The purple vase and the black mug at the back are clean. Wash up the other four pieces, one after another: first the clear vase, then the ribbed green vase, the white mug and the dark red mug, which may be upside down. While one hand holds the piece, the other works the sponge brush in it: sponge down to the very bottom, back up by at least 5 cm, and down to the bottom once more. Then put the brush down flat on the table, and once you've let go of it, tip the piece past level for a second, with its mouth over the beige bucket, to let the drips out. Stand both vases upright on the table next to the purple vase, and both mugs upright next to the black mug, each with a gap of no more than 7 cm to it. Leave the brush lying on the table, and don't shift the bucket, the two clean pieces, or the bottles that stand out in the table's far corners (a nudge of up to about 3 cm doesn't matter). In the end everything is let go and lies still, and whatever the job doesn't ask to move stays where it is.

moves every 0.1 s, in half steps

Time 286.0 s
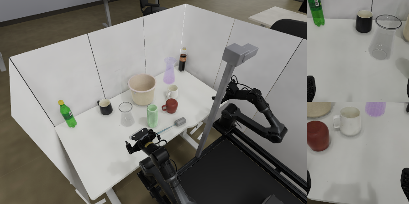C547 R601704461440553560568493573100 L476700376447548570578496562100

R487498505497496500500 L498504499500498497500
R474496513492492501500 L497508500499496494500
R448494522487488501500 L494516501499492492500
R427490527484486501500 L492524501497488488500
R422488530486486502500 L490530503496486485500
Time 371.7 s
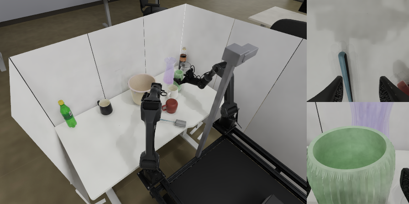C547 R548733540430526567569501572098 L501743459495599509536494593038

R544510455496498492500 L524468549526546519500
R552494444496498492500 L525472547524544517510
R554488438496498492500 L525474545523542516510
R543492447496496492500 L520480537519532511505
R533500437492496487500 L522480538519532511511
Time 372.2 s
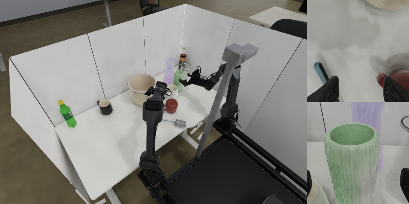C547 R558727530431527567570500572098 L505739466491597524559486579050

R525504424488494482500 L524480542521534512511
R520514431487494481500 L523482536518530513506
R512524425483494476500 L527482539520532514512
R504528415480492473500 L529482543520536514511
R502530425481492474500 L525486537518530513506
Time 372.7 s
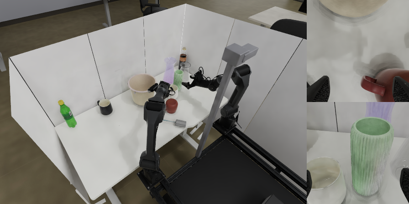C547 R560723518432535564568497574098 L508736472490593535573483566068

R501538422481492474482 L528488540518532513512
R498544417481492472482 L533490540520534514512
R499542428481492474491 L529494535516532512506
R502544428481492474481 L532496538517532514512
R501544420481490472481 L537498541517536514511
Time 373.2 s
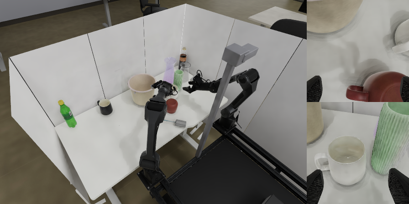C547 R558726502433549556562496578068 L513733479492588547586483547087

R501542430481490474491 L533500536515532513506
R506542426481490472481 L537500538517532514510
R505542417479486470481 L540498541520534514509
R507540429481488474491 L536500536516530512505
R511540427480488473494 L542500537518534513500
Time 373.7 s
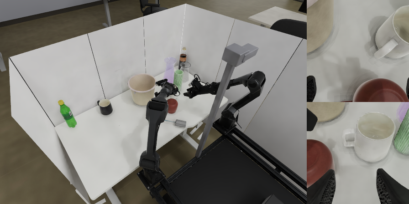C547 R557729489435561546556497583045 L518733485495583556594485530098

R509536425480486473495 L544500539518536516500
R509532435480488476500 L540500533515532513500
R509528445483490478500 L542500535518532513500
R508520451484490481500 L542500535518532513500
R506518457488488482500 L541500532518530513500
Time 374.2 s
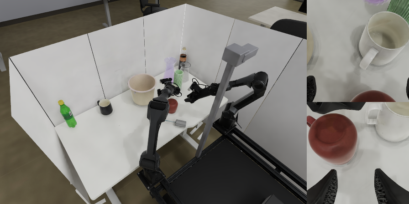C547 R558732476439572533549502587040 L524732491501576565599491508098

R508516469492490484500 L538500530516528512500
R506514477495492487500 L536500526515524510500
R506512485495494489500 L533500523513522509500
R507510487495494489500 L530500519511520508500
R507510487497494490500 L529500518511518508500
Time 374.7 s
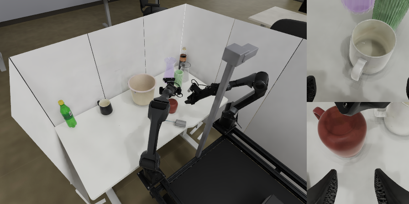C547 R558733473441575528547503588040 L528732495506572569600497495098

R507510490497496490500 L525500513509514504500
R503508495500496493500 L525500513509514504500
R500506497501496496500 L527502514510516507500
R500506497502496494500 L523504512507512505500
R500506497502496494500 L520504510505510503500
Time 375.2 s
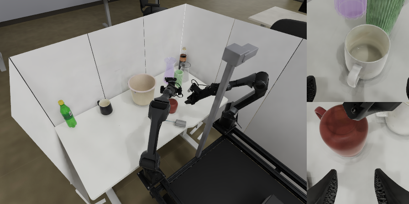C547 R558732472441575528546504588040 L530732497508570571599500489098

R501506498501496496500 L518502506504508501500
R501506498502496494500 L517502504504506501500
R501506498502496494500 L515502503504504501500
R503506500499498494500 L515502503
R501506498500496493500 L515504503
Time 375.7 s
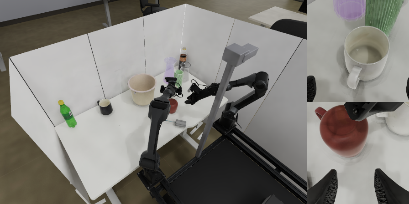C547 R557732472440575528546504588040 L530732498508569572599501488098

R501506498502496494500 L516504502
R504508498500496493500 L516504502
R504510498500496493500 L515504503
R504510498500496493500 L515504503
R504508498500498493500 L515504503
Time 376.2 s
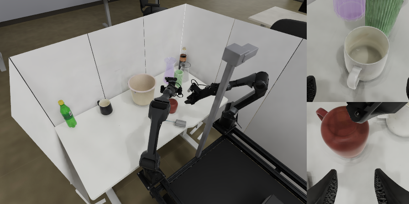C547 R557732472440575528546503589040 L530732498508569572599501488098

R504508498500498493500 L515504503
R504510498499498494500 L515504503
R504510498500496493500 L513502502
R504508498500496493500 L509500501
R504510498500496493500 L504500501
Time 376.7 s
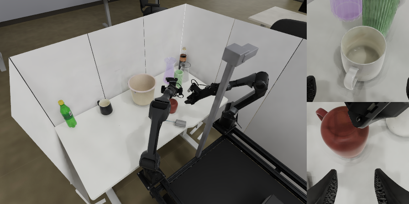C547 R557732472440575528546504589040 L531733498509569572599501487098

R504510498500496493500 L504500501
R504508498500496493500 L504500501
R504510498500498493500
R504510498500498493500
R506510499499498494500 L504502501
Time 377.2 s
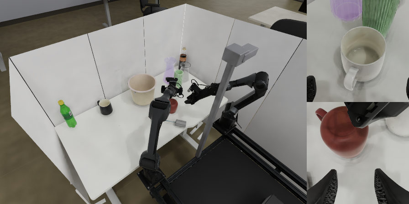C547 R557732472440575528546504589040 L531732498509569572599501487098

R504510498500496493500 L504502501
R504510498500496493500
R504510498500498493500
R504508498500498493500
R504508498500498493500
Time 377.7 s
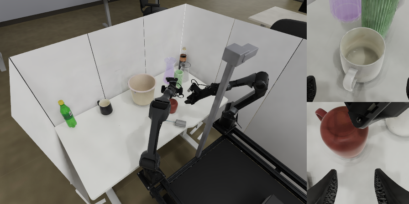C547 R557732472440575528547504588040 L532732498509568573599501486098

R504510498500496493500
R504510498500496493500
R504508498500496493500
R504510498500496493500
R504510498500496493500
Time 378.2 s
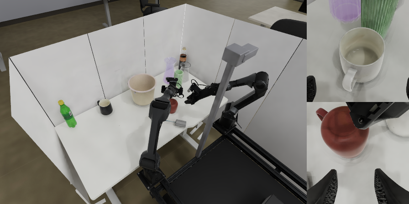C547 R557732472440575528546504589040 L532732498509568573599501486098

R504510498500496493500 L502508511501500498500
R504510498500498493500 L505514521504500498500
R504510498500498493500 L509528543508500499500
R506510499499498494500 L510536561512500497500
R504510498500496493500 L509534560514500498500
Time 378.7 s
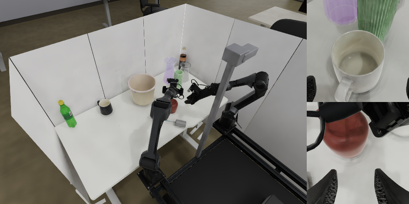C547 R557732472440575528546504589040 L535739504511565575599501485098

R504510498500496493500 L505536562514500498500
R504508498500496493500 L500536569514498498500
R504510498500498493500 L496528561514498498500
R504510498500498493500 L494522550511498498500
R506508499499498494500 L493516541510498497500
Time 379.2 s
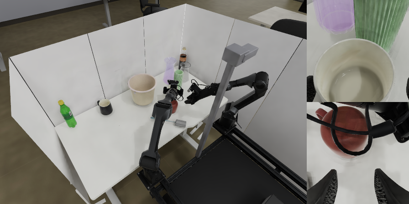C547 R557732472440575528546504589040 L537748515512559580599501485098

R504510498500496493500 L492504531507498497500
R504510498500496493500 L492500521
R504510498500496493500 L493494513
R504510498500496493500 L491492509
R504510498500498493500 L491492506503498500460
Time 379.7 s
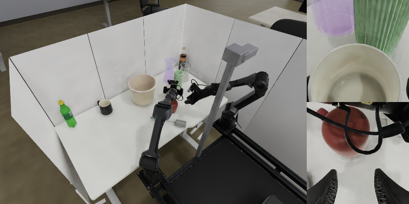C547 R557732472440575528546504589040 L537750518512558581599501485092

R504510498500498493500 L489492505503498500460
R506510499500498493500 L495494504501498498460
R504510498500496493500 L495494504500498500460
R504510498500496493500 L495494504500500500460
R504510498500496493500 L493478503
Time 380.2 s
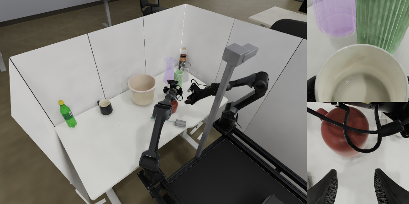C547 R557732472440575528546504589040 L536750518512558581599501485087

R504510498500498493500 L492464504
R504510498500498493500 L488436499502498501490
R506510499500498493500 L485410494
R504510498500496493500 L483396493506498499490
R504510498500496493500 L481374489511500498490
